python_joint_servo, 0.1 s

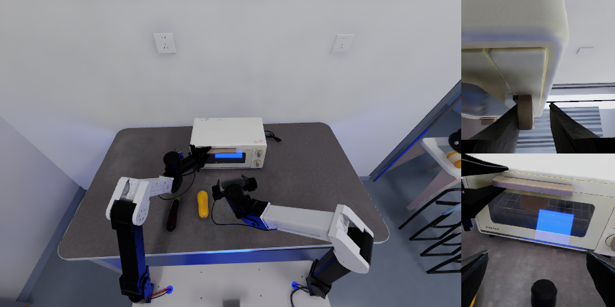R joints 54 90 54 13 41 15, 351 -13 185, 91 18 -36, 20 -98 1, 93. L joints -11 118 66 54 39 -89, 508 80 192, 62 -78 1, -2 0 100, 27. Camera -83 3 848, 66 -2 -75, -4 -100 0
right.servo_j([0.940, 1.573, 0.941, 0.224, 0.711, 0.264])
right.gripper.move(0.093)
left.servo_j([-0.194, 2.064, 1.147, 0.950, 0.680, -1.560])
left.gripper.move(0.027)

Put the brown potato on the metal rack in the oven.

right.gripper.move(0.094)
left.servo_j([-0.199, 2.072, 1.147, 0.931, 0.700, -1.570])
left.gripper.move(0.028)
